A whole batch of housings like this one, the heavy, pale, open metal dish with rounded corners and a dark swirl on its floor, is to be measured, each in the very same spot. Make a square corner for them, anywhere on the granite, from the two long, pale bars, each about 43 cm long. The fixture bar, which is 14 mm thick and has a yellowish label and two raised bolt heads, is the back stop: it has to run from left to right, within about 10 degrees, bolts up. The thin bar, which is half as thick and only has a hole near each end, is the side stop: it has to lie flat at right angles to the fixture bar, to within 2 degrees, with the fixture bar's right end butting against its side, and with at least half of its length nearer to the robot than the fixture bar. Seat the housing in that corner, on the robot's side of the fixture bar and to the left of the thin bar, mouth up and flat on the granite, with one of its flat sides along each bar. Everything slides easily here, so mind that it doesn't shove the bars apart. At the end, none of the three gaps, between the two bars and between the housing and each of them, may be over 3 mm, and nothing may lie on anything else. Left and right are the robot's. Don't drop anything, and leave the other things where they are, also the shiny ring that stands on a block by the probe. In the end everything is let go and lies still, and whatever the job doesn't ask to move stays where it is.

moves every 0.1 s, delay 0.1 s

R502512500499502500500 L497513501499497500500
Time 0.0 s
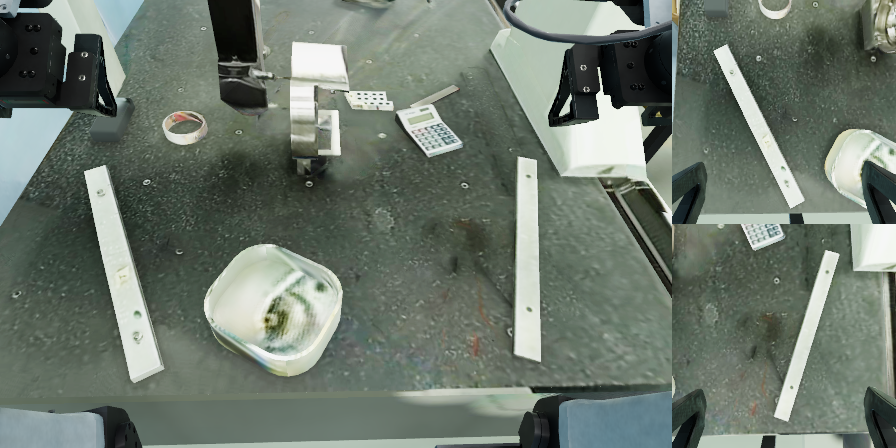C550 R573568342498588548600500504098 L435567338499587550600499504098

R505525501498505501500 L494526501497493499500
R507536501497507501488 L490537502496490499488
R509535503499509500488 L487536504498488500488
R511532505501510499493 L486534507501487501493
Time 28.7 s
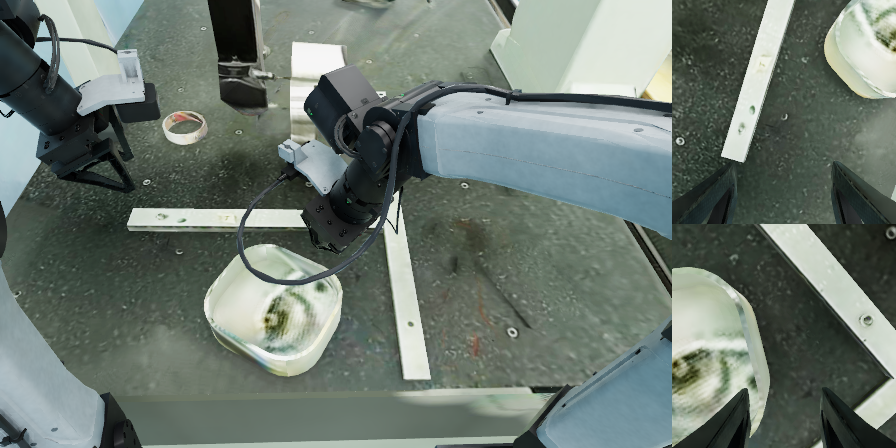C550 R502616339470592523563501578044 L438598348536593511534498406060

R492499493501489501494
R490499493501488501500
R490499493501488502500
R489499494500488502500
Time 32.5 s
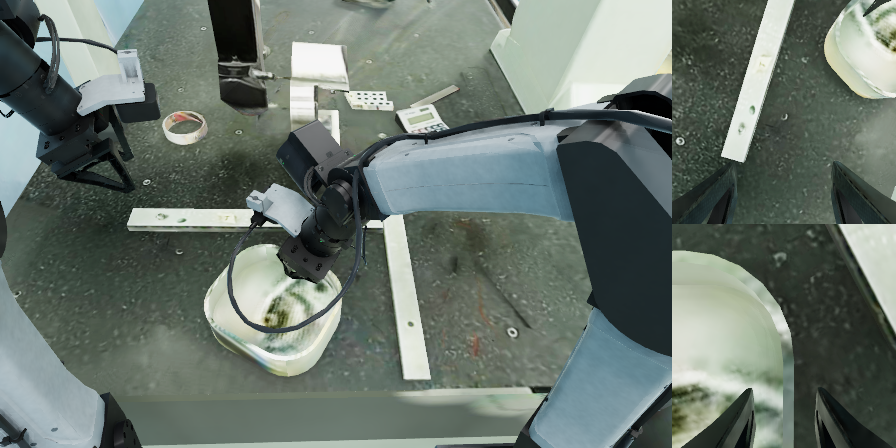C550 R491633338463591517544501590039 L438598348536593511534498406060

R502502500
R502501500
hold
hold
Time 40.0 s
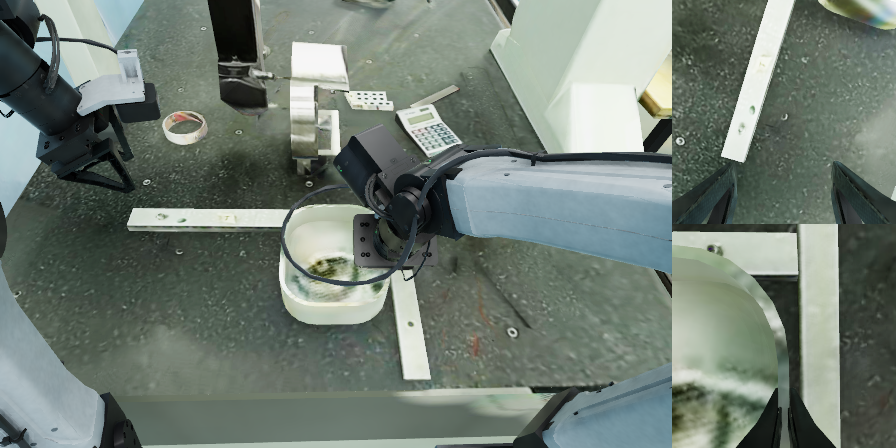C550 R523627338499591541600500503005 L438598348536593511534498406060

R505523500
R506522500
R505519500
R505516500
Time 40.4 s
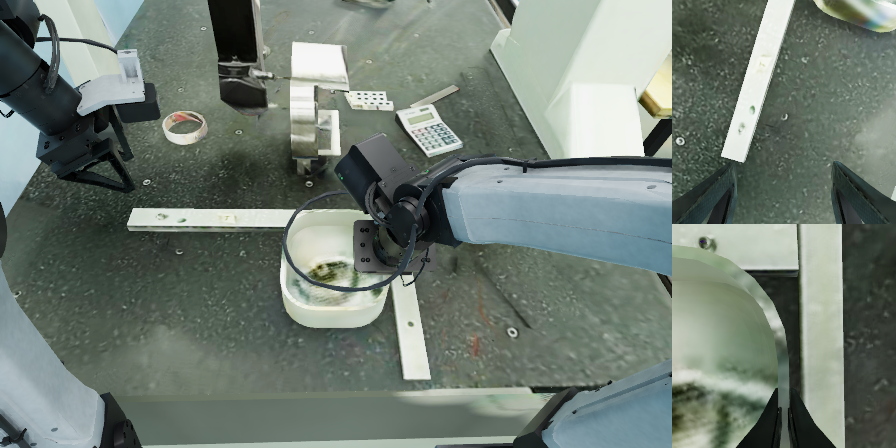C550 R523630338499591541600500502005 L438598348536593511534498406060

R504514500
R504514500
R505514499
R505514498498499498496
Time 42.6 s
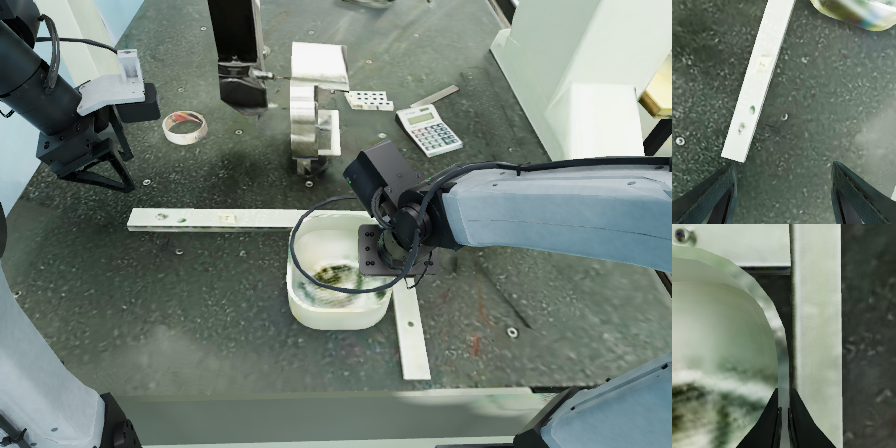C550 R525634340499592540600501502005 L438598348536593511534498406060

R505501506
R503501505
R503500504
R503500504
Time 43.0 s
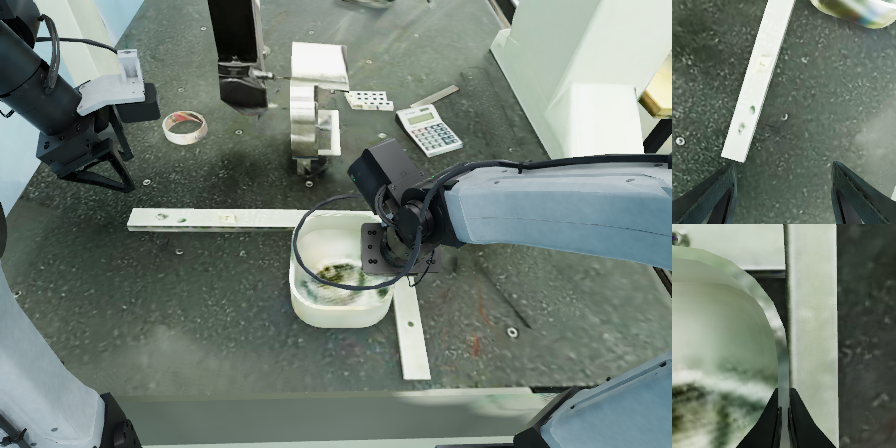C550 R526634340498592539600501502005 L438598348536593511534498406060

R503501504
R503500504
R503500504
R503500504
R503500503
R503501500
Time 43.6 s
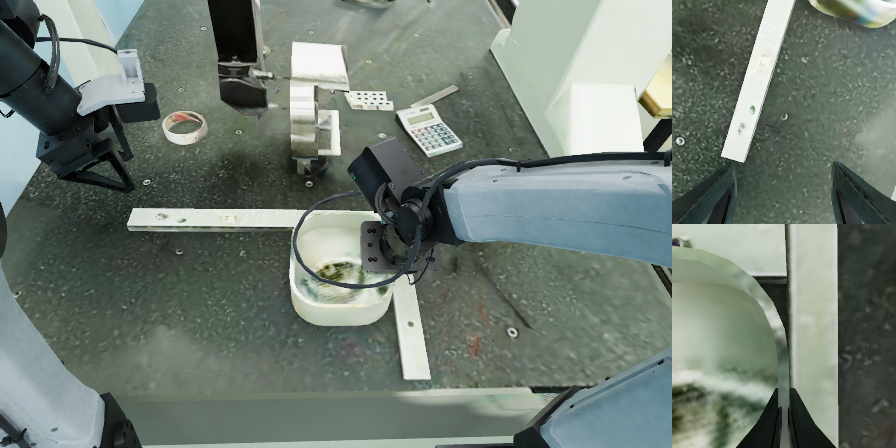C550 R526634341498592540600501503005 L438598348536593511534498406060

R503501499
R503501499
R503501499
R503501499
R503501499
R503500499
R503501499
R503501499
R503501498500501499526
R503501498500501499526
R502502496498500499519
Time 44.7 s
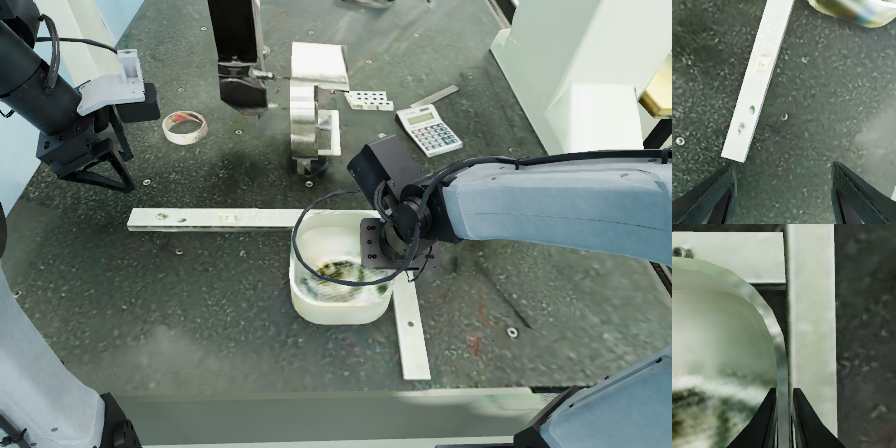C550 R526632344499590544600500502020 L438598348536593511534498406060

R503510484493498499500
R502512481491498499500
R502512482491498500500
R501502484492498500500
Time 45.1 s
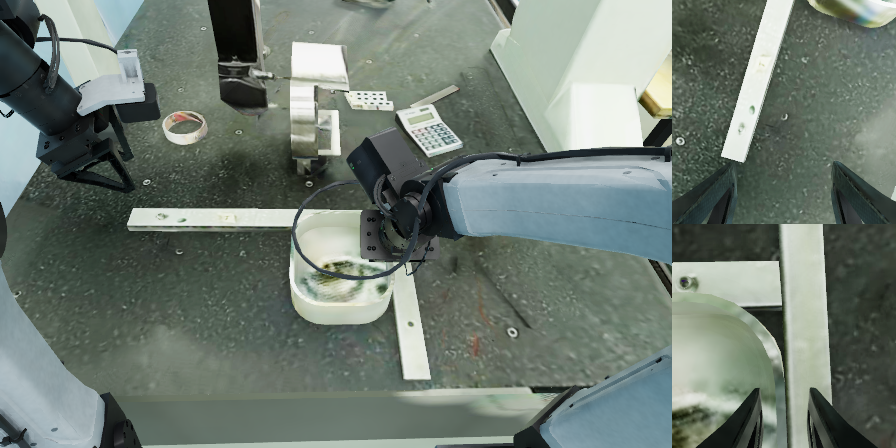C550 R526631345500589545600499500029 L438598348536593511534498406060

R500491487494498500500
R500473492497499500500
R498456498
R497440507501499502508
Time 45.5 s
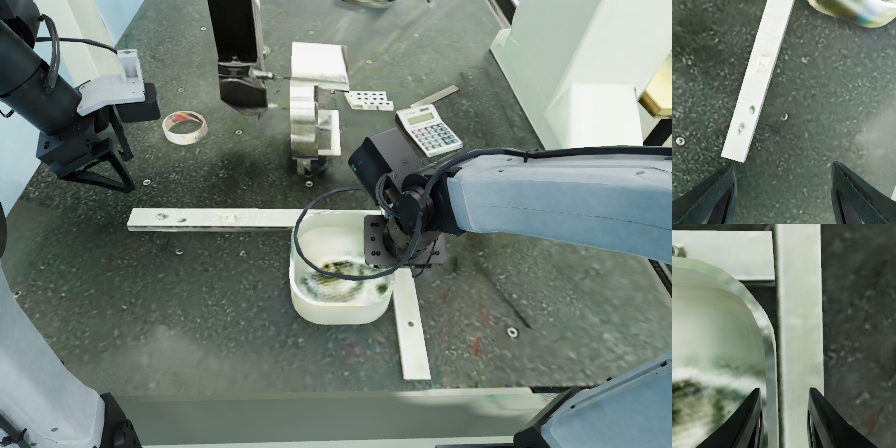C550 R527629342501592540600498501029 L438598348536593511534498406060

R499436510499499501508
R501436512498499500512
R504439510496499498508
R505465502494498497505
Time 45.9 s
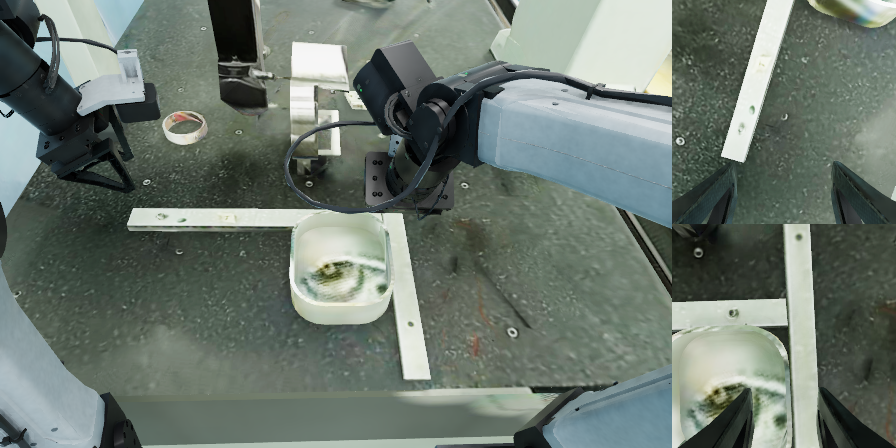C550 R525606348498589545600503500042 L438598348536593511534498406060

R504491495492497496500
R505510490492497495500
R502511493494497496500
R500507497496497498500
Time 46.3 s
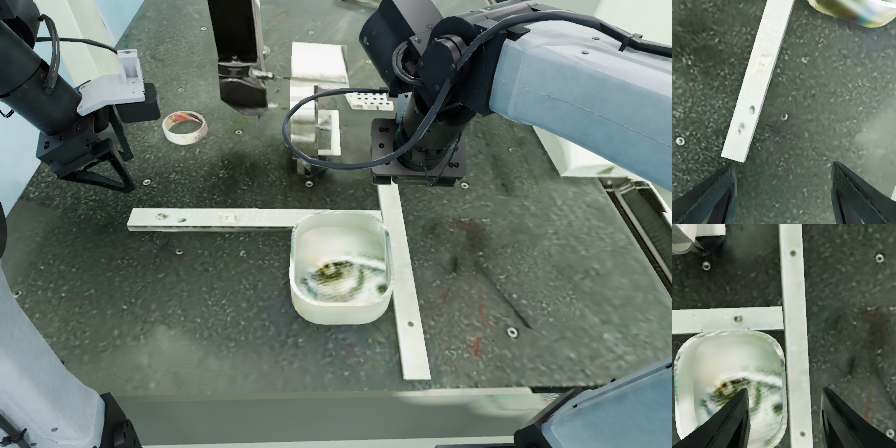C550 R526599349499590543600501500045 L438598348536593511534498406060

R499505499497497499500
R499504500498498499500
R499502501
hold
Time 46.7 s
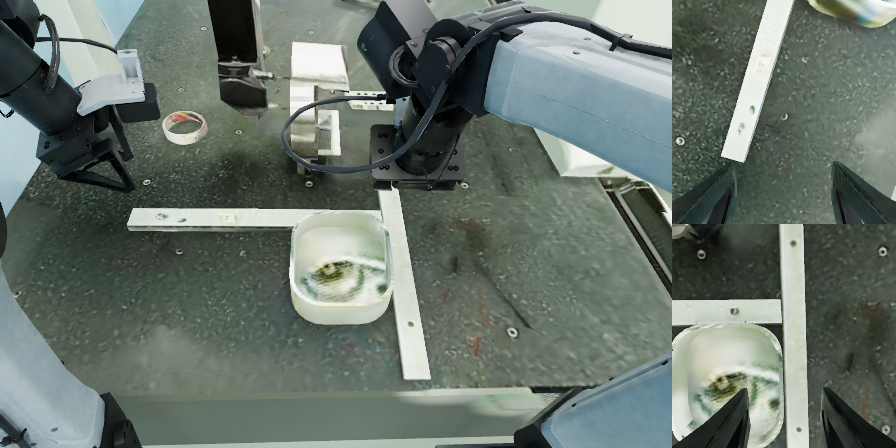C550 R526600348500592540600499502045 L438598348536593511534498406060

hold
hold
hold
hold
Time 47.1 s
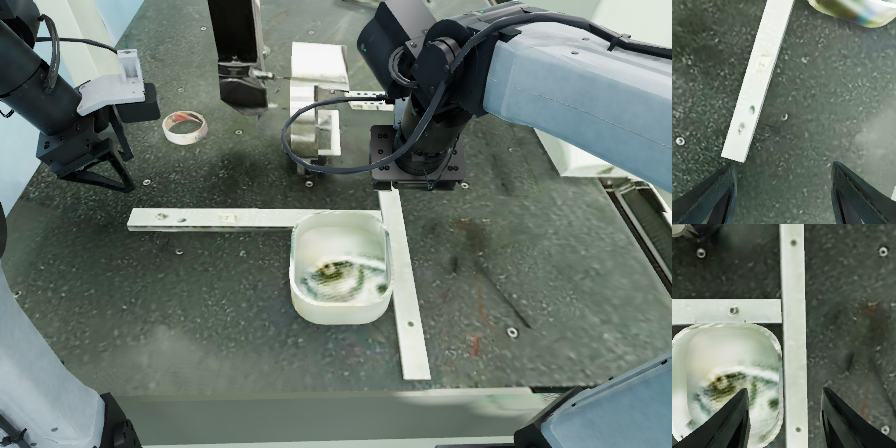C550 R526600348500592540600499502045 L438598348536593511534498406060

hold
hold
hold
hold
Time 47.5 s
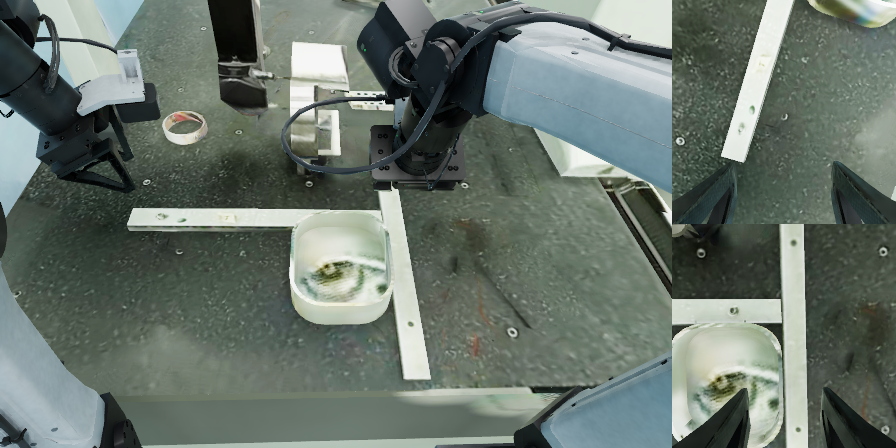C550 R526600348500592540600499502045 L438598348536593511534498406060

hold
hold
hold
hold
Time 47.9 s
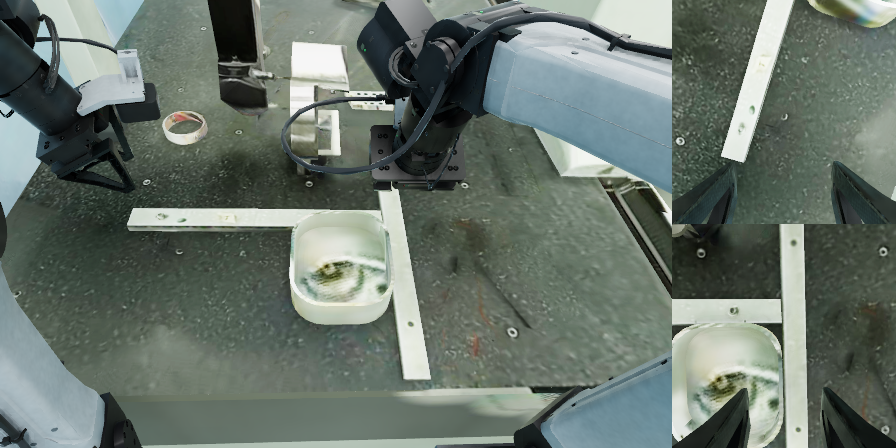C550 R526600348500592540600499502045 L438598348536593511534498406060

done
